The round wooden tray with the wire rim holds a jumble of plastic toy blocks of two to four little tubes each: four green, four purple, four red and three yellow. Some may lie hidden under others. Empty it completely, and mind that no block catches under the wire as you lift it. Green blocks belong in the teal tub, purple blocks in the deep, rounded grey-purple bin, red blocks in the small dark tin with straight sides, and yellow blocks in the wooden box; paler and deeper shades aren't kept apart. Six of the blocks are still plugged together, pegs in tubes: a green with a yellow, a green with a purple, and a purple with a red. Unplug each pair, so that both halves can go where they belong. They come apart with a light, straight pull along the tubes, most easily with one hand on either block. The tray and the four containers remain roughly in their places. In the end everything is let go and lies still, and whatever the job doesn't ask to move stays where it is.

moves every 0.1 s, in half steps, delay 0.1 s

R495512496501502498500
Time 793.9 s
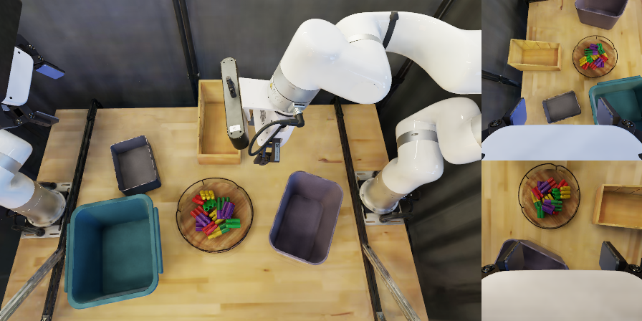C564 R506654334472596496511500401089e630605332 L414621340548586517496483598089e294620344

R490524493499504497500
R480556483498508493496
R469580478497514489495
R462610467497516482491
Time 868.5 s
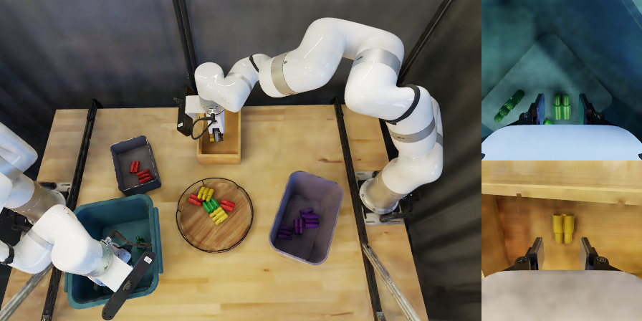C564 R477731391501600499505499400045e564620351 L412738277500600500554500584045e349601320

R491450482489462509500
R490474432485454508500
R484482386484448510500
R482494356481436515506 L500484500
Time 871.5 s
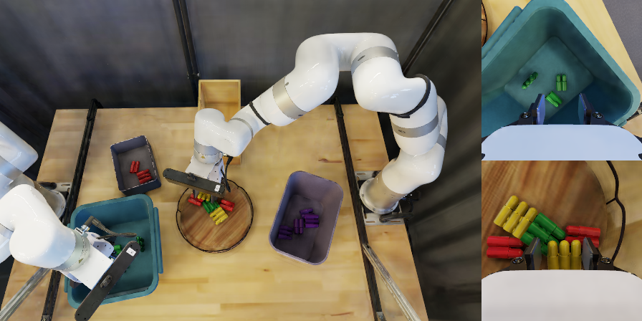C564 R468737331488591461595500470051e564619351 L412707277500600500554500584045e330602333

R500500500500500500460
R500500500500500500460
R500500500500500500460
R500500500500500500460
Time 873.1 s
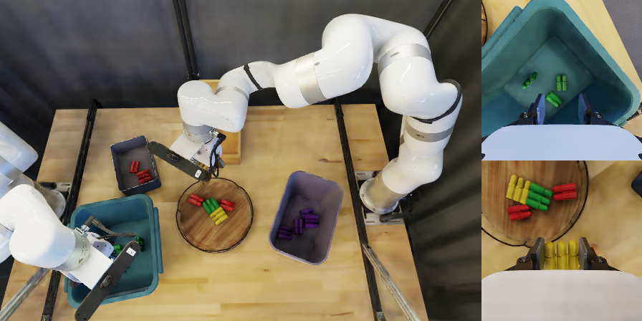C564 R472709350499600494581497441042e574612344 L412707277500600500554500584045e330602333

R498480533515512498490
R502492515507506498490
R498494506
hold
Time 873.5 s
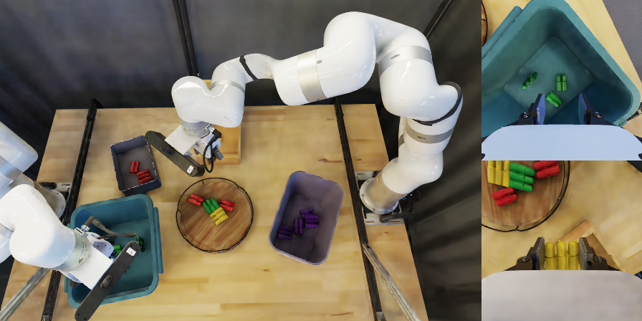C564 R471706354500600500577500437042e574612343 L412707277500600500554500584045e330602333

hold
hold
R502506515500504500490
R504512528500508500490
R510526562500516500490
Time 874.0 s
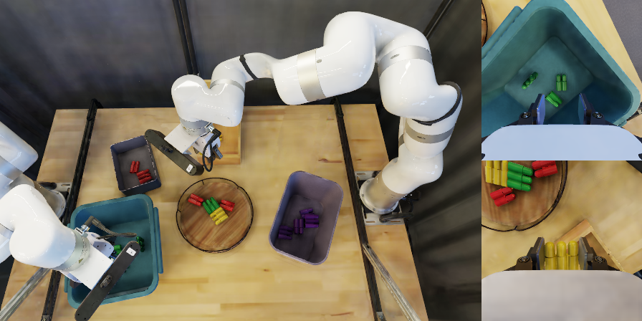C564 R471707357500600500576500435042e573612344 L412707277500600500554500584045e330602333

R512536588500520500490
R518550617501528498490
R518556629501532498490
R521560634498528499490
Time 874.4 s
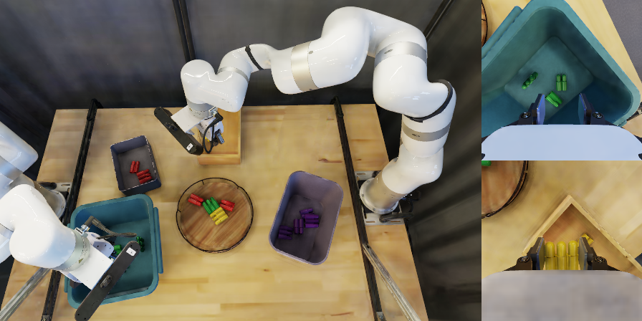C564 R474716379500600501562500422042e570615350 L412707277500600500554500584045e330602333

R519558634498524499490
R516554614501524498490
R511550592500524500490
R505546550500522500490
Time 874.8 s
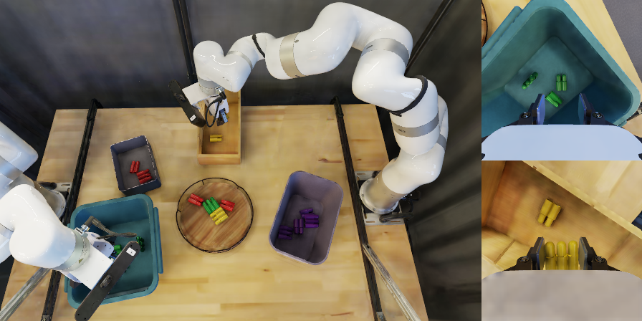C564 R477727403500600500548500412042e565621357 L412707277500600500554500584045e330602333

R505542525501520498490
R501552504500508500490 L510502509
R501564503 L519502521
R507556498 L541504544500496500500
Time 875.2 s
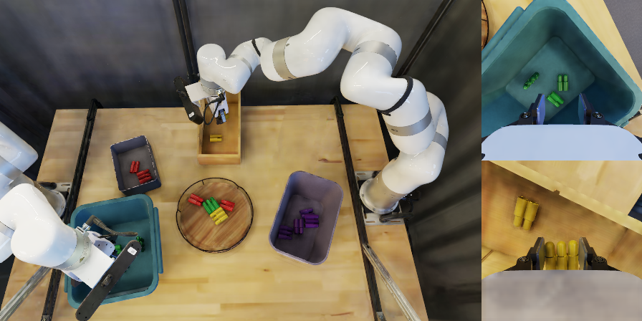C564 R477738406499600501540501408042e562625360 L413708279500600501554500584045e331602333

R505540497 L558506562500494500500
R500516500500500500518 L577510583499490502500
R500506500500500500518 L590510595499490502500
R500500500500500500516 L597512604500488500500
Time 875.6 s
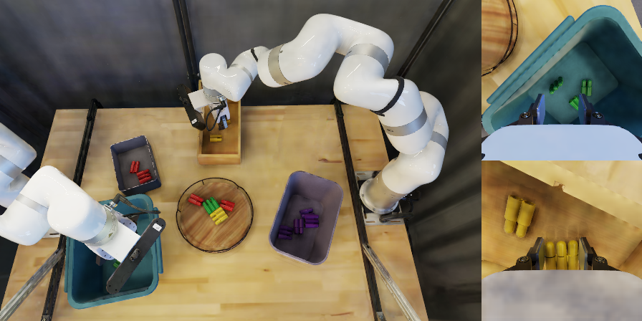C564 R477743406500600500540501408053e560627361 L428709295500600500551500586045e338601330

R500498500500500500506 L595512603500488500500
R500484500 L595516605500488500500
R500468500 L597520606500488500500
R497428501 L587546597502488501500
